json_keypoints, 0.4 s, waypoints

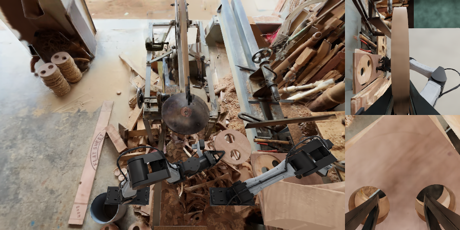R 156 -695 -108, -22 -28 -94, -78 62 0, 62. L 172 -193 95, 45 -89 -2, 1 -2 100, 15. Camera -89 41 923, 49 0 -87, 1 -100 1
{"right": {"points": [182.4, -662.2, 4.6, 188.2, -721.0, -107.7, 123.9, -669.8, -107.8]}, "left": {"points": [118.1, -85.7, 97.9, 172.1, -193.2, 112.7, 171.6, -192.6, 78.0]}}

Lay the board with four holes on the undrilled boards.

{"right": {"points": [182.3, -660.0, 2.1, 189.1, -716.8, -111.2, 124.1, -666.3, -110.5]}, "left": {"points": [118.1, -85.7, 97.9, 172.0, -193.1, 105.3, 171.7, -192.7, 85.4]}}
